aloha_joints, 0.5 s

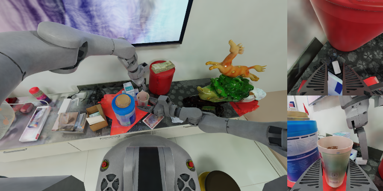R joints -20 -50 -82 -84 45 22 9, 496 33 68, 50 81 -32, 85 -52 0, 79. L joints -33 12 118 -52 -91 44 -9, 637 32 59, 25 -20 -95, -74 -67 -5, 46. Base. Head 0 51. Camera 41 25 705, 63 0 -78, 0 -100 0
[-0.584, 0.201, 2.054, -0.913, -1.580, 0.764, -0.158, 0.39, -0.356, -0.868, -1.434, -1.470, 0.789, 0.384, 0.163, 0.66, 0.000, 0.000, 0.000, 0.000, 0.898]

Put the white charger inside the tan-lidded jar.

[-0.489, 0.093, 2.082, -0.702, -1.524, 0.713, -0.254, 0.39, -0.356, -0.868, -1.434, -1.470, 0.789, 0.384, 0.163, 0.32, 0.000, 0.000, 0.000, 0.000, 0.896]
